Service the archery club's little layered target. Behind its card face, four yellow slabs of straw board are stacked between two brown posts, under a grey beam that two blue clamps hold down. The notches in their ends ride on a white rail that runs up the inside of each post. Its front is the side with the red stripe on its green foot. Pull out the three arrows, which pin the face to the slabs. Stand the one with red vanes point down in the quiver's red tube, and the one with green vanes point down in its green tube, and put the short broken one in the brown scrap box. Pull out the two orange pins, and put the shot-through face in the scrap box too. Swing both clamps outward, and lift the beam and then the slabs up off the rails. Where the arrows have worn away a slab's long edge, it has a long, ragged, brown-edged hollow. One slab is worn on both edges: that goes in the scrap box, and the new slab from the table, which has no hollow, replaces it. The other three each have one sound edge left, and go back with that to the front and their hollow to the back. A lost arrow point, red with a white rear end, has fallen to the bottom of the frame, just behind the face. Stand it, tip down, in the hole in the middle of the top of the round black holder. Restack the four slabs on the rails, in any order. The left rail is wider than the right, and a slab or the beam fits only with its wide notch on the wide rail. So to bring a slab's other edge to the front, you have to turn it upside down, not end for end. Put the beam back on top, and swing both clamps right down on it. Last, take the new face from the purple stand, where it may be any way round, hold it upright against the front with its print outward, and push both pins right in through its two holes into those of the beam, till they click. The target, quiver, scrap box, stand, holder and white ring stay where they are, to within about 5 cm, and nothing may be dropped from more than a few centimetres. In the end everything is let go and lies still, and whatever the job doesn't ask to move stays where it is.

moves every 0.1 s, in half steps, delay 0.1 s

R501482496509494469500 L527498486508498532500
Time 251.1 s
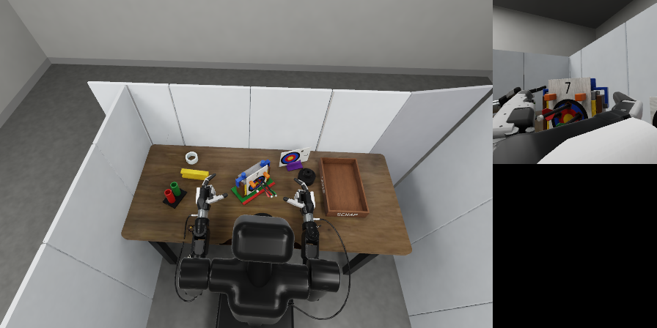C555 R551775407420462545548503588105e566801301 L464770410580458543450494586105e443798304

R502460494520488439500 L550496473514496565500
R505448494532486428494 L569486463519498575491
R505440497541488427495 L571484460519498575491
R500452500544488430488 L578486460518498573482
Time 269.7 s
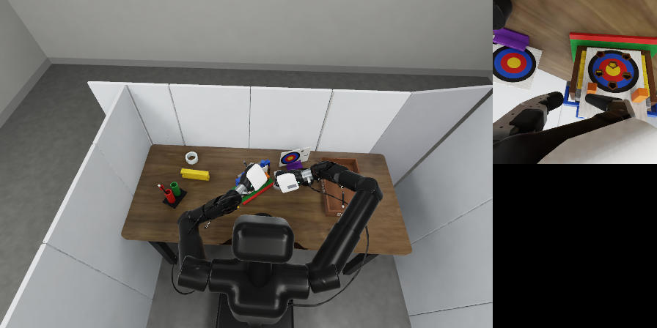C555 R533766418464567565419513442029e604704365 L500750411491575565585472545008e432764360

R459538529500490510500e458568530 L336448535474478484497e362406476
R484532520e479548514 L332454534470474483497
R489528520 L330460533467472481497
R494518508 L332468529463468476497
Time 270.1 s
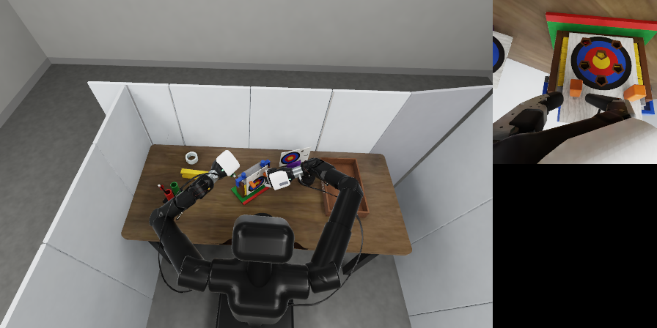C555 R524773425455564563423508437029e594715373 L469741416496591542574474562008e407747355

R495510496 L331478528460466473497e411422438
R503504497 L332490524454464468497e421424439
R503504497 L325496523451458465497
R503504497 L336508519451454458497
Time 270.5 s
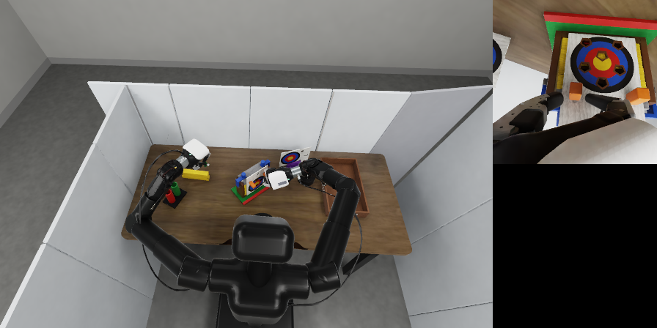C555 R523773425455564562423507437029e593717373 L444739420511598516557481580008e394737346

R501502496 L351518513452452451497
L373532505456448446497e474476466
L389540503460446445497e476484466
Re505510497 L407556497466446452497
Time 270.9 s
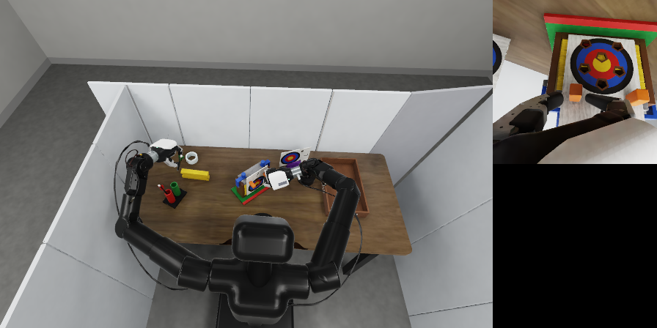C555 R524774424455564562423507436029e593717373 L419742422545589494525494597008e389732340

Re505512497 L431566493472446452497
L465570490482468468497
L486570492491486485497
L499544494497496495497
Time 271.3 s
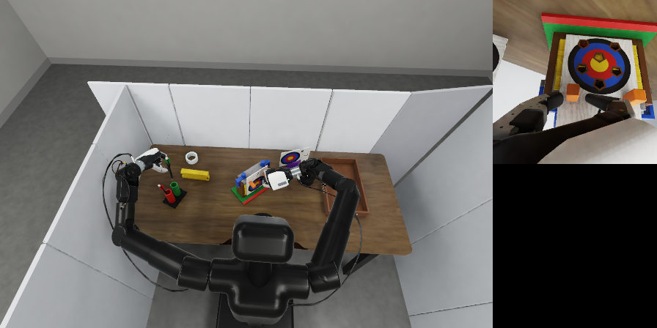C555 R523774424454564561424507436029e593718373 L406755421568574498494507600008e386737334

L503518497e498502493
Le497492497
hold
hold
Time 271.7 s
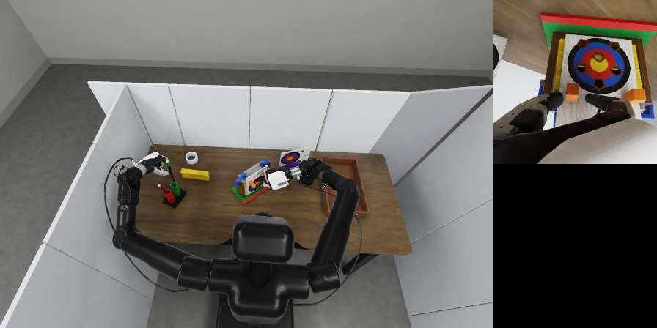C555 R523774424454564561424507436029e593719373 L406757421569572499494508600008e386739333

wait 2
R497508507 L497508497503502500497
R492514514 L493516497507500498497
R492516517 L493540497
R487514510498498499500 L494564495500500500497
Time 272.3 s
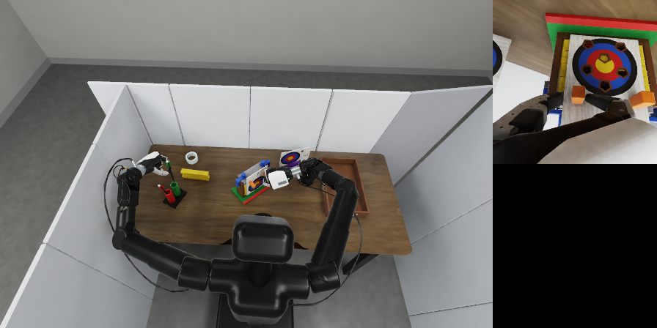C555 R523775426455564562423507437029e593720374 L406757421569573501495504600008e386740332

R491508505 L499574494
R496504502 L501574496
R498502499500498500469 L501574496
R498500499500498500469 L501574496
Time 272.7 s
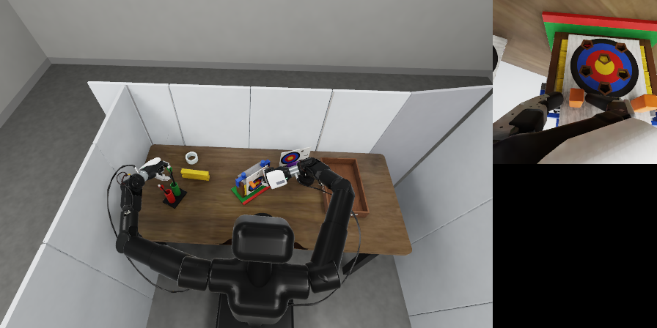C555 R522776427455565562423507436023e590721375 L405769421569573501495503600008e387746330

R497500500500498500490 L501548496497498500535
R497500497500498500490 L501524496497498500535
R497500497500500500490 L501508498498500499520
L499504502500500500505
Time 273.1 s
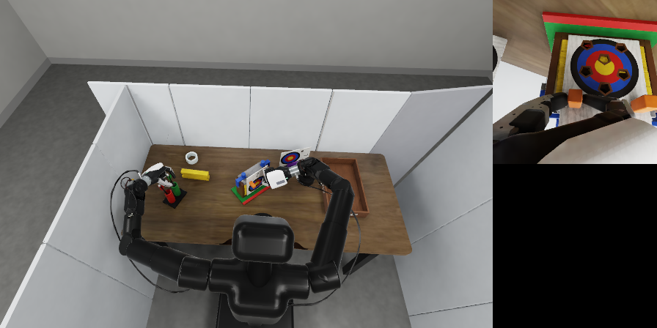C555 R522777427455565561424507436017e590721375 L406778420569573500495505600030e389750329

hold
hold
hold
hold
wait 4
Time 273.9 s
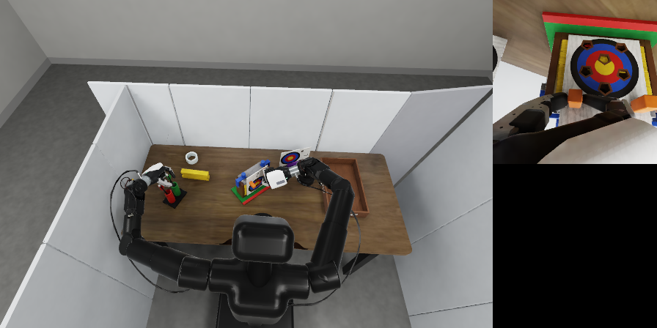C555 R522777427455565562423507436017e590721375 L405778420568573500495505600031e388749330

hold
L492460507
L486418514
L482392516514506514500
L482384516530510529500
L531412494540516545500
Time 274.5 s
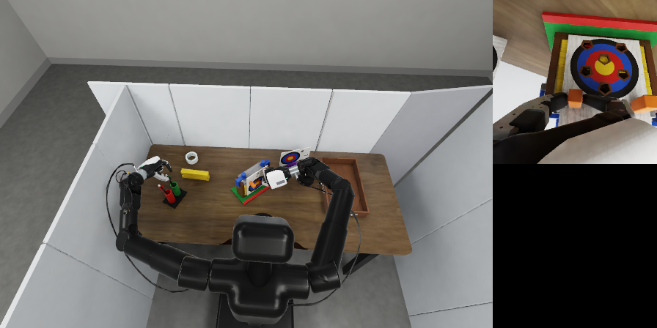C555 R522777427455565562423507436017e590721375 L403765422564577502497500600031e387744331

L580436474544520554500
L628466456538524549500
L644494449530522542500
L651506450526520534500
